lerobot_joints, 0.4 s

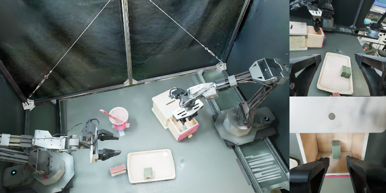R joints -14 -9 37 -1 64 63, 56 -204 102, 0 -3 -100, 26 -97 3, 29. L joints -3 -39 70 12 -18 -23, -32 147 212, -13 -96 -24, -97 8 21, 61. Camera -442 141 1094, 57 -15 -81, -25 -97 0
{"right_j1.pos": -13.8, "right_j2.pos": -9.4, "right_j3.pos": 36.6, "right_j4.pos": -0.6, "right_j5.pos": 63.6, "right_j6.pos": 62.8, "right_grip.pos": 47, "left_j1.pos": -3.3, "left_j2.pos": -39.0, "left_j3.pos": 70.4, "left_j4.pos": 12.3, "left_j5.pos": -18.2, "left_j6.pos": -23.0, "left_grip.pos": 100}

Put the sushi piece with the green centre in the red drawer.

{"right_j1.pos": -14.0, "right_j2.pos": -20.5, "right_j3.pos": 31.9, "right_j4.pos": -0.2, "right_j5.pos": 78.5, "right_j6.pos": 62.4, "right_grip.pos": 46, "left_j1.pos": -3.3, "left_j2.pos": -39.0, "left_j3.pos": 70.4, "left_j4.pos": 12.3, "left_j5.pos": -18.2, "left_j6.pos": -23.0, "left_grip.pos": 100}
